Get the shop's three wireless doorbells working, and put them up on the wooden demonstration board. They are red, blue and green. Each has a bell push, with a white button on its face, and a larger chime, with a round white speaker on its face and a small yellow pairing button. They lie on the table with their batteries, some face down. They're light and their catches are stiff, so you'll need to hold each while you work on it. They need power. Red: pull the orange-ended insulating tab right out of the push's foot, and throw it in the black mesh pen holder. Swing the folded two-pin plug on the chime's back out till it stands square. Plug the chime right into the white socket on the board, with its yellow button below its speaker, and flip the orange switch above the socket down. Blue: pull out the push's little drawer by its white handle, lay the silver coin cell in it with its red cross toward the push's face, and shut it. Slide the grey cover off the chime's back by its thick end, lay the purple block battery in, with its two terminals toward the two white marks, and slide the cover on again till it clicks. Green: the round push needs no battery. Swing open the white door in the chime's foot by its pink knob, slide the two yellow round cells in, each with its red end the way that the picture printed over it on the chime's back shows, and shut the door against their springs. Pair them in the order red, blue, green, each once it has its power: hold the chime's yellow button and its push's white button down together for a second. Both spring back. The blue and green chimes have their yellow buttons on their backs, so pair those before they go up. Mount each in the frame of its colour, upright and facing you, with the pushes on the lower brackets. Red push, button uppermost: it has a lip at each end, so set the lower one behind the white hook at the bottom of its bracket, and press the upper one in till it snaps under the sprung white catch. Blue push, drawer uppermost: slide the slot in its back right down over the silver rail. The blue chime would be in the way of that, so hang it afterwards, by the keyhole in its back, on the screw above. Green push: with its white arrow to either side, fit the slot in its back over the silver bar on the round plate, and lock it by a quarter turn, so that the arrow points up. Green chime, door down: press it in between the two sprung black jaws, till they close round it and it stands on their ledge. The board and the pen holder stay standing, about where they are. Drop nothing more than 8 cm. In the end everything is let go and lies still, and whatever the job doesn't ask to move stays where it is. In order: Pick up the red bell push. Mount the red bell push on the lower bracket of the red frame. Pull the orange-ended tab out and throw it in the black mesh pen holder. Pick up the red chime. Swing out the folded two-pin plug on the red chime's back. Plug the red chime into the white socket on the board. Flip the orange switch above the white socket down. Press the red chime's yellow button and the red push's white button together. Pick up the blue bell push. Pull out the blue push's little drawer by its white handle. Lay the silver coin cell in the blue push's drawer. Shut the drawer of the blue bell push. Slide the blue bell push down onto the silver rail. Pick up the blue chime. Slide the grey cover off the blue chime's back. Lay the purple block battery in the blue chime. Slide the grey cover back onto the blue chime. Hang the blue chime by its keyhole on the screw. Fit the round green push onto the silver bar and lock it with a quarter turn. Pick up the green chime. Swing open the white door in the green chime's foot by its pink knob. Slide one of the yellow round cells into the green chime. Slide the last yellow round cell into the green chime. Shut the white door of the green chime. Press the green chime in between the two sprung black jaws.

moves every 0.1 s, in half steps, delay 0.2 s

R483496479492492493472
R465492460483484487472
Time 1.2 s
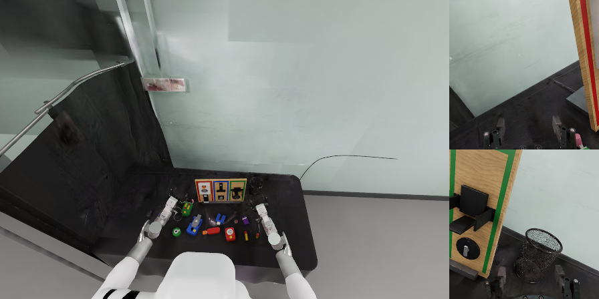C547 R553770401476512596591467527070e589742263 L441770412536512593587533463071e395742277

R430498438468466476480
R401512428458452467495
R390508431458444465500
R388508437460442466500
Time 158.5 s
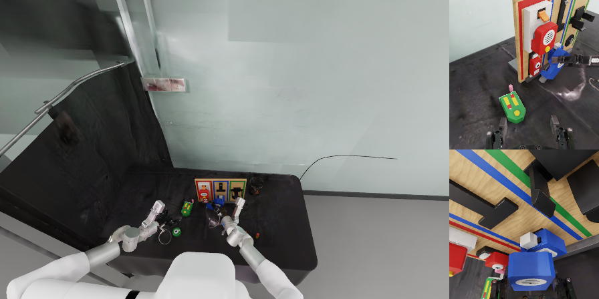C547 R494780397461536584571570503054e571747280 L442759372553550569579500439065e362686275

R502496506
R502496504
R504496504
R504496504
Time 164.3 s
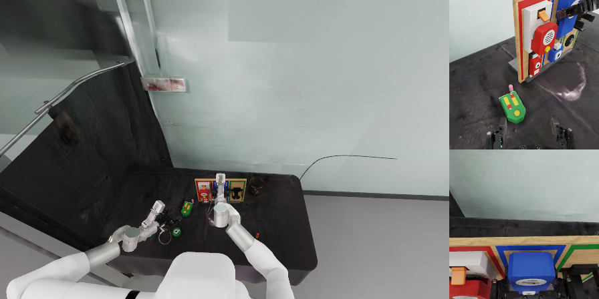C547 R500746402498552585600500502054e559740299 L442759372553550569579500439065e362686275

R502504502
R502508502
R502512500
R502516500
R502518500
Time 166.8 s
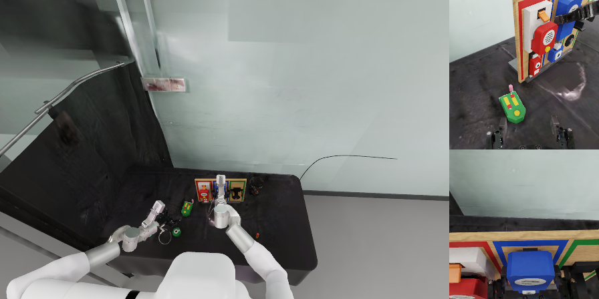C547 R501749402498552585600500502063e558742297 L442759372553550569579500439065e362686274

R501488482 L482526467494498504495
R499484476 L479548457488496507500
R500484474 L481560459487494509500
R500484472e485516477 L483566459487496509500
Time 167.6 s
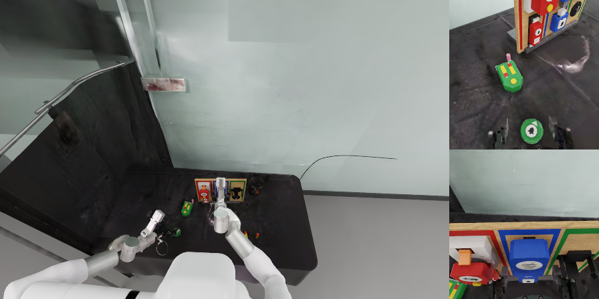C547 R501745396498552585600500502063e556745293 L437773361546560565582499443061e361686272

L497536480492498504500
Re488506493 L497530484492498504500
Re487506491 L499524486494498504500
R496500498 L498516492
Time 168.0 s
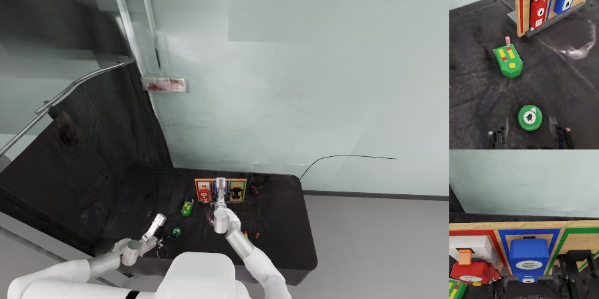C547 R501745396498552585600500502063e556745293 L436780357542565563583499445061e362687274

L502514494496500502500
L502514498494500502500
L502516498494498504500
L502516500
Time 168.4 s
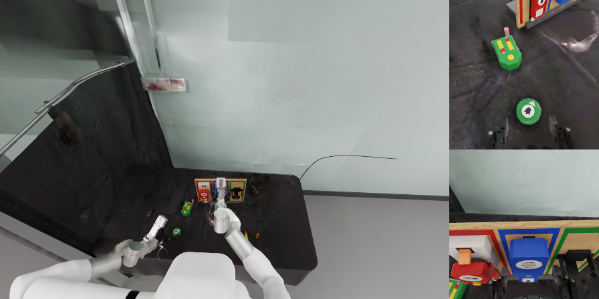C547 R501745395498552585600500502063e555745292 L435784356540568561584499446061e362688276

L506512498496500502500
L502508498
hold
hold
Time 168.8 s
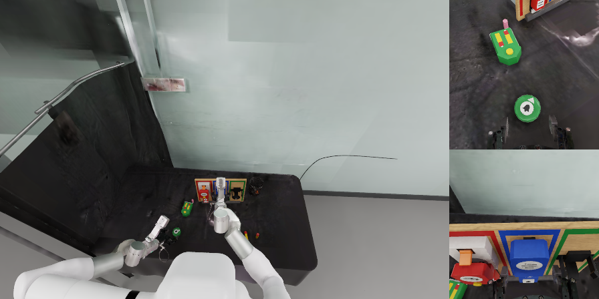C547 R501745396498552585600500502063e554746292 L435786355538571560585499447061e362689278

hold
L509514513
L516528525
L522534529
L520534527
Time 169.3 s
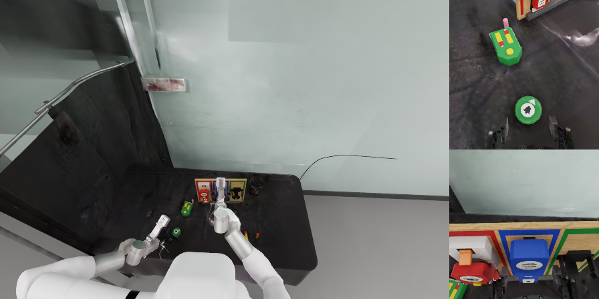C547 R501745396498552585600500502063e554746292 L436788357538571559585499447061e363690280

L513522517
L507514510
L504510508
L504506506502500500471
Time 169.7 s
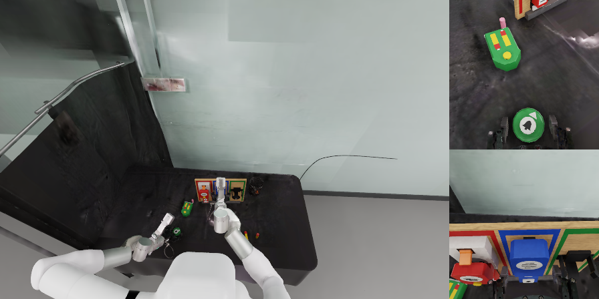C547 R501745396498552585600500502063e554746292 L439793361538571559584499446061e366693288

L502502502502500500471
L500502500500500500480
L500502498500500500486
L500502498500500500486
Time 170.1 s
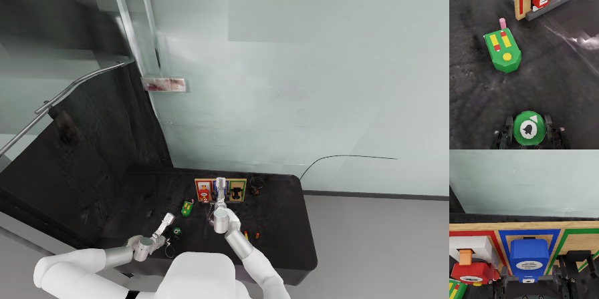C547 R501745396498552585600500502063e554746292 L440794362538570560585499447046e366694289

L500502498500500500486
L500494500
L500484500
L500470500
L500458504
L500468504
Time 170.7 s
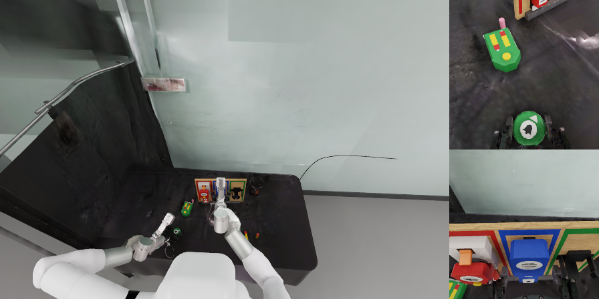C547 R501745396498552585600500502063e554746292 L440793362538571559584500446046e366694288

L500484504
L500496502
hold
L502496502
